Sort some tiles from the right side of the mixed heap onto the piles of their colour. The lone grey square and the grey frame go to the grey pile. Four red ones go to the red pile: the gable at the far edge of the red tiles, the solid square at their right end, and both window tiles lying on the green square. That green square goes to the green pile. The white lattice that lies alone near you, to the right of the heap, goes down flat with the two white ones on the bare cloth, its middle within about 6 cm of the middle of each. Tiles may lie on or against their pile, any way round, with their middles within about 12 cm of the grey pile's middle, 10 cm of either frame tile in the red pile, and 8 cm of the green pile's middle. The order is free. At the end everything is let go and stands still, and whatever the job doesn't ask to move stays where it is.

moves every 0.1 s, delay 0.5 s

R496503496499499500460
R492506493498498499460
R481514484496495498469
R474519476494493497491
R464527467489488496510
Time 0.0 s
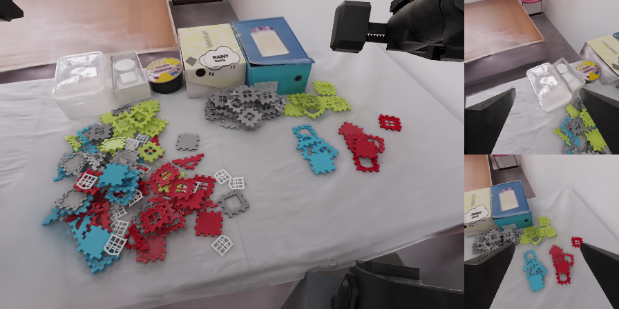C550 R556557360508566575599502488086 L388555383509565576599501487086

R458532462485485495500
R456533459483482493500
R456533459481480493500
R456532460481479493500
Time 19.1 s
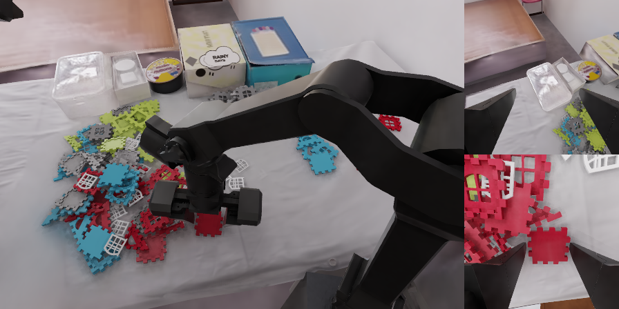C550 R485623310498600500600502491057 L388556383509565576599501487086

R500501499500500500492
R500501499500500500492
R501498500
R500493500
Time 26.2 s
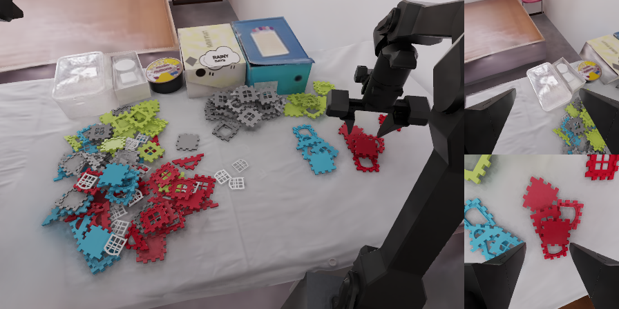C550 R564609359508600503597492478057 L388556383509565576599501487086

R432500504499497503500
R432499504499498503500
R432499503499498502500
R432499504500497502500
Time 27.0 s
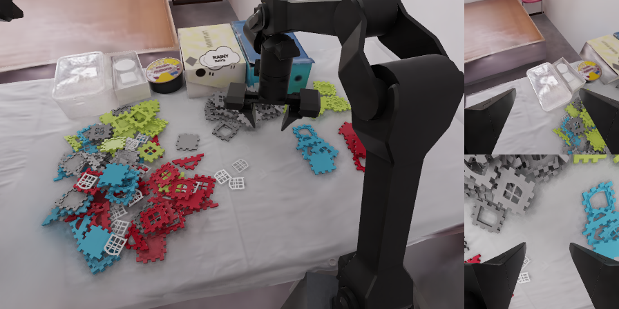C550 R510608362502600501599498485057 L388556383509565576599501487086

R454512504502499503500
R475517503
R489516501
R498509500
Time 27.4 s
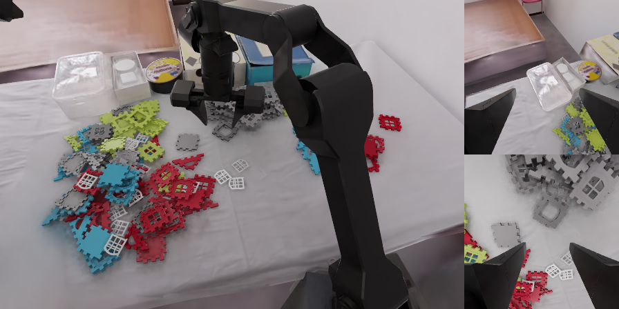C550 R482608363500600500599500489057 L388556383509565576599501487086

R500503501
hold
hold
hold
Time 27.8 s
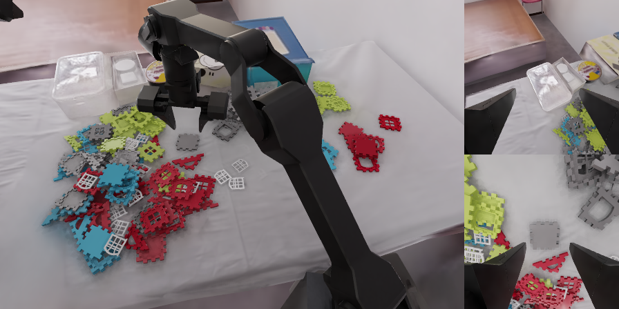C550 R470614364498600502599502490057 L388556383509565576599501487086

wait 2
R499505499499500499500
R499511498498501498500
R499518498
R498522499
R499518500
R500511500
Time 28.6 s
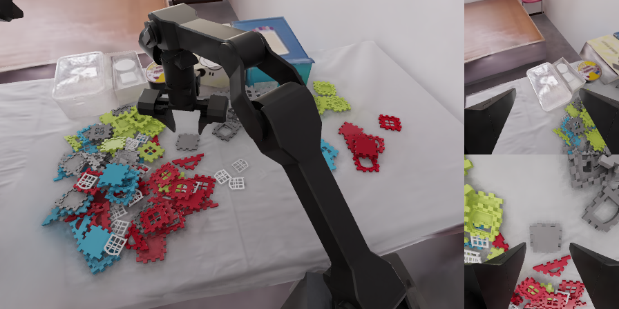C550 R470615364498600501599502490057 L388556383509565576599501487086

R500504500
R500502501
R501502500499500500477
R501501500500500500477
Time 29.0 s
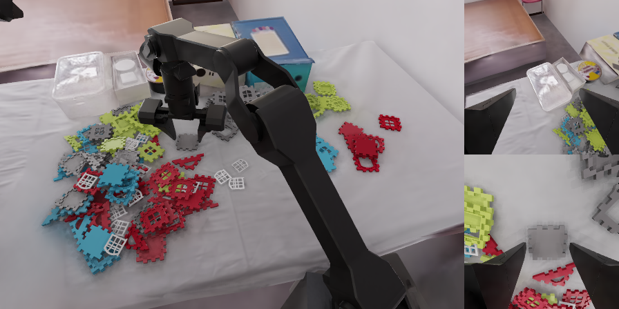C550 R469623363500600500599500489057 L388556383509565576599501487086

R499502499500499500487
R500500500500500500492
R500500500500500500492
R500500501500500500492
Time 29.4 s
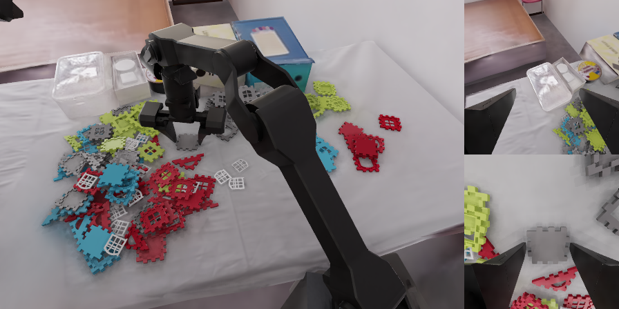C550 R469623363500600500599500489048 L388556383509565576599501487086

hold
hold
R500498500
R500493500
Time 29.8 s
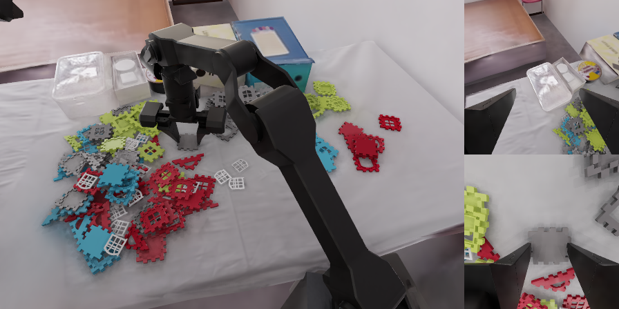C550 R470623363500600500599500489043 L388556383509565576599501487086

R500486499
R500480499
R500481500502500501490
R500487500
R500494500
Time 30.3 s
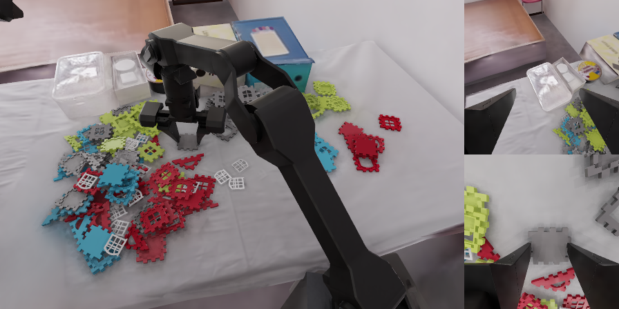C550 R469623363500600500599500489043 L388556383509565576599501487086

R500498500
hold
hold
hold
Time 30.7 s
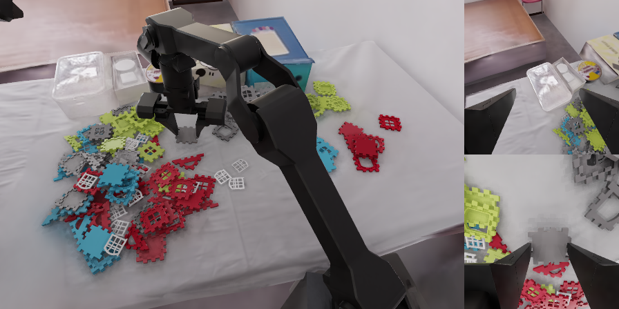C550 R469616363499600501599501489042 L388556383509565576599501487086

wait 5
R501493500501503502490
R501486500502505502490
R511483504502514502490
R521482508501521501490
R540490516501530501490
R550497520502535501490
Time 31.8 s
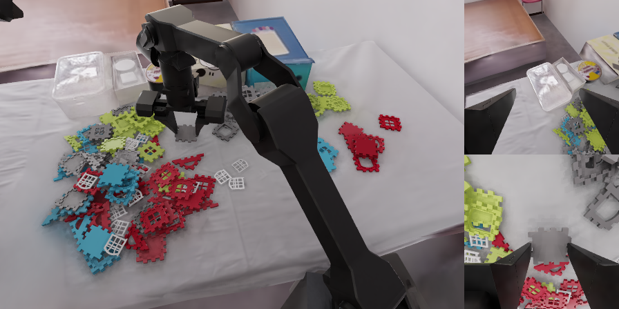C550 R469615363499600501599501489042 L388556383509565576599501487086

R546510519502529501490
R535518515502519500490
R516525507501507500490
R506528504
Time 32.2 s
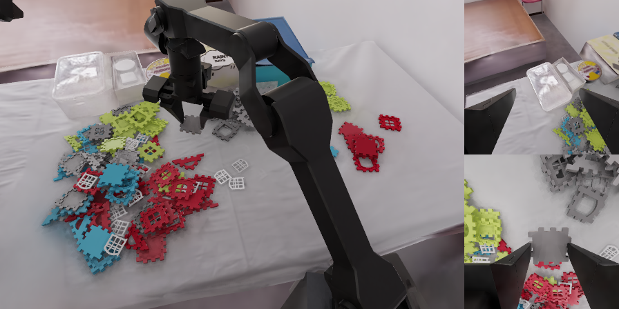C550 R477608366498600503593503463042 L388556383509565576599501487086

R500521501
R500514500
R501506500500501500518
R500502500500500500518
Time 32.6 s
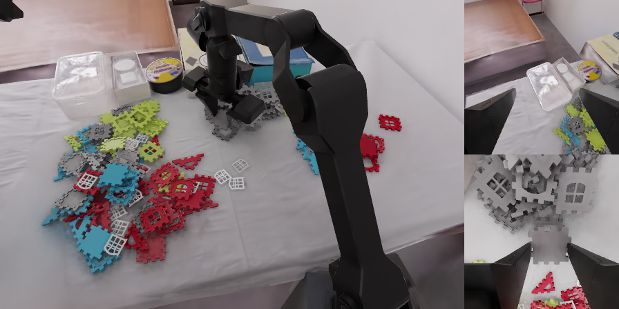C550 R492614372499600507577505437042 L388556383509565576599501487086

R499499501500500500513
hold
hold
hold
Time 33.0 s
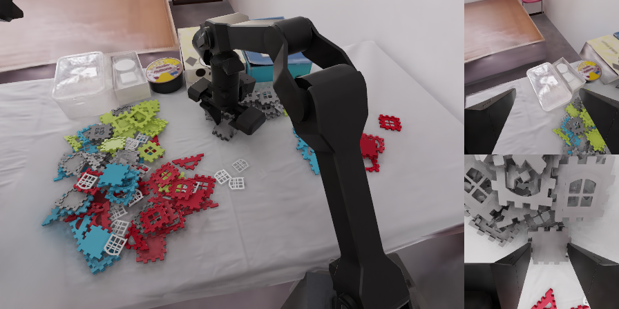C550 R492621372499600507577505437045 L388556383509565576599501487086

hold
hold
hold
hold
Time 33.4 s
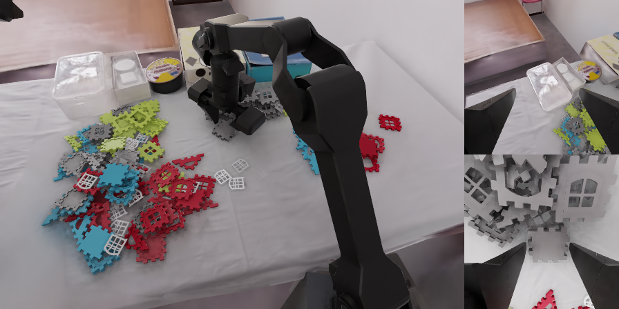C550 R492620372499600507577505437057 L388556383509565576599501487086

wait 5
R501494500500498500500
R501487499500496500500
R498476493499481500500
R494468489499468500500
R491476480498459499500
R487487474498457499500
R485496469498456498500
R485499467498456498500
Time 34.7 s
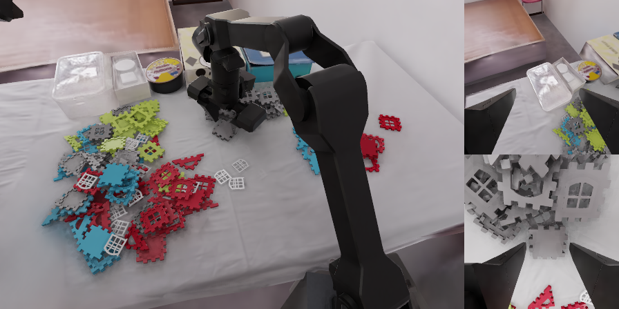C550 R492616372499600507582505444057 L388556383509565576599501487086

R485499468498456497500
R485500469498456497500
R485500468499456497500
R485501466499456497500
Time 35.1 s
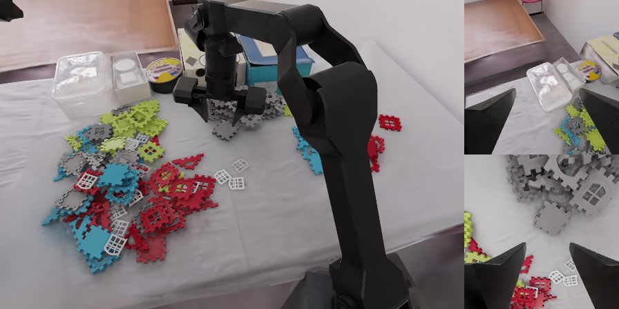C550 R488609364496600502600504492057 L388556383509565576599501487086

R484500465500456496500
R483500464500456496500
R483502463501459496500
R482505463501461497500
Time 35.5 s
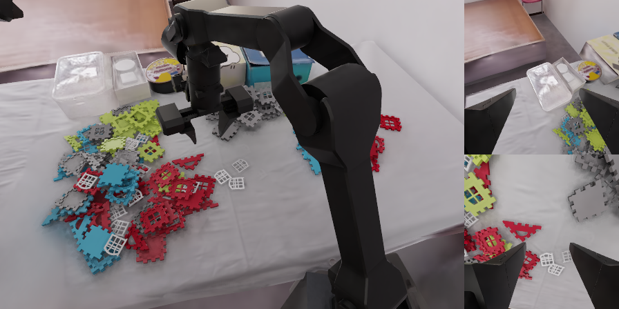C550 R482609350499600497582503557057 L388556383509565576599501487086

R488508474501477498500
R492511485500492499500
R499508495
R499502498
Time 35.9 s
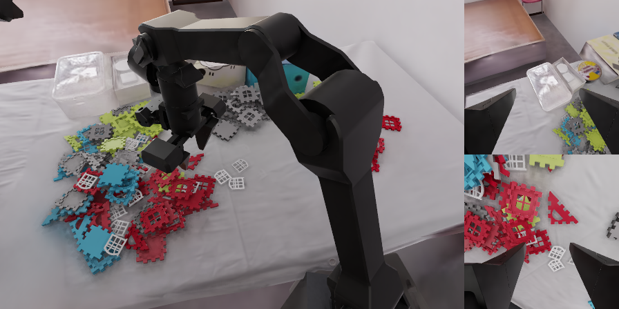C550 R476609337504600497542501591057 L388556383509565576599501487086

hold
hold
hold
R500505501500500501500
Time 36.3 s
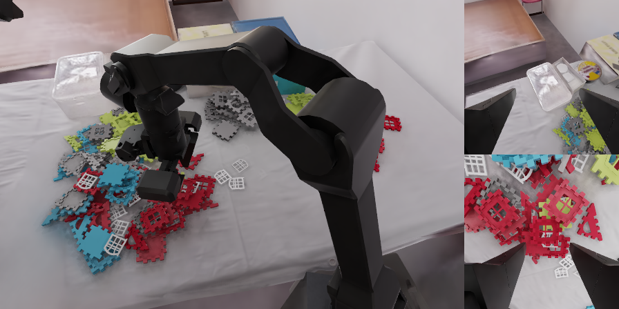C550 R472612328507600499516500599057 L388556383509565576599501487086

R499511502500500502500
R499519501
R500522500
R500517501
R500511500
R500505500
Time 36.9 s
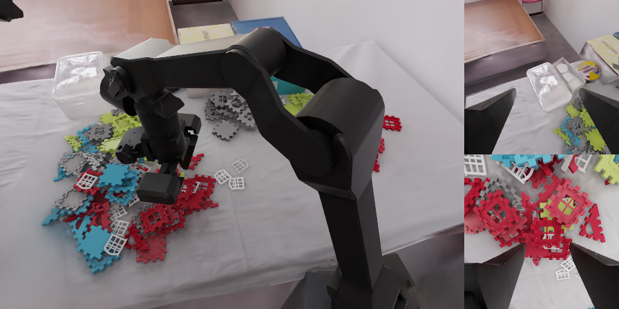C550 R472614329506600500516499599057 L388556383509565576599501487086

R501502500
R500502499500500501477
R500502500500500500477
R501502500500500500487
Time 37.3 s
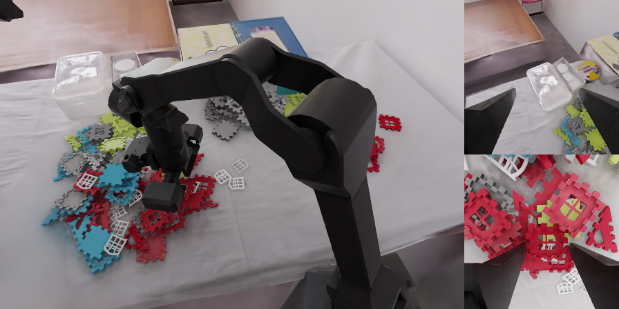C550 R472620329505600499516500599057 L388556383509565576599501487086

R500501500500500500492
R501501500500500500492
R501501500500500500492
R504499497
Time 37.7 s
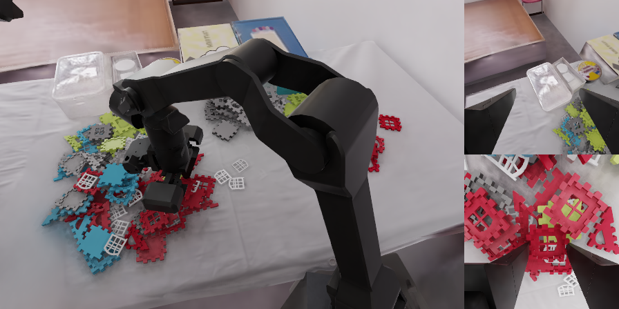C550 R471620329504600499516500599043 L388556383509565576599501487086

R506497494
R507488494
R505479495
R502477498
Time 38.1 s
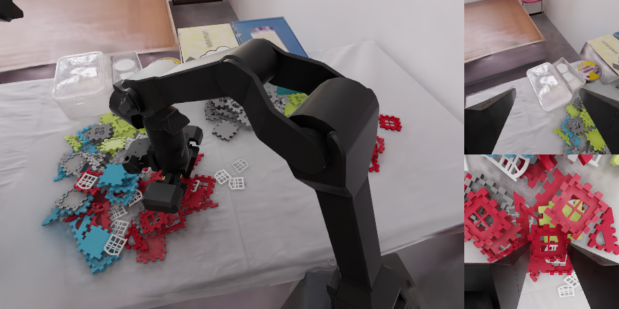C550 R471620329504600500516500599043 L388556383509565576599501487086

R501482499
R500490499
R500496500
hold
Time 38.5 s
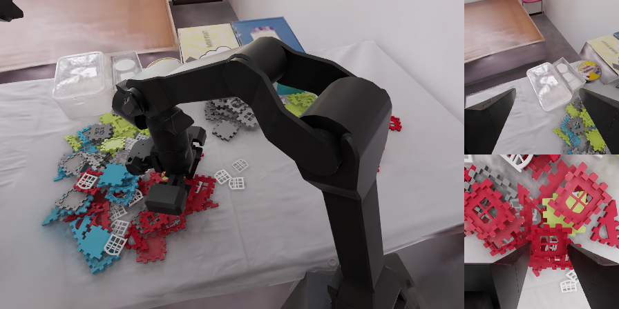C550 R474617327505600499516500599043 L388556383509565576599501487086

hold
hold
hold
R505498502500501500490
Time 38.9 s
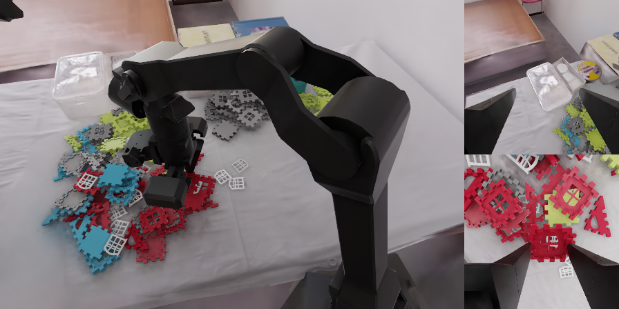C550 R474612326505600499516500599043 L388556383509565576599501487086

R511497503500503500490
R526493508501508501490
R538491511501513501490
R553493515501521501490
R560495518501526501490
R565497519502531501490
R565499519503534501490
